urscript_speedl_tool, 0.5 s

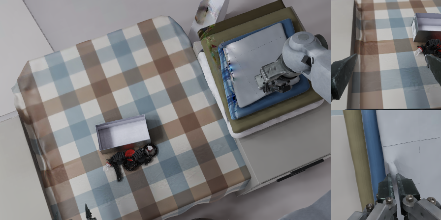R 339 1247 466, -2 100 4, -41 -4 91, 9. L -289 1302 91, -21 57 79, 96 -1 26, 88. Camera 1514, 0 95 30, 100 0 0

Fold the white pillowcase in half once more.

speedl(in_tool([0.001, 0.008, -0.007, 0.00, 0.00, 0.00]), a=5) # right
rq_move(255) # right
speedl(in_tool([0.000, 0.000, 0.000, 0.00, 0.00, 0.00]), a=5) # left
rq_move(0) # left
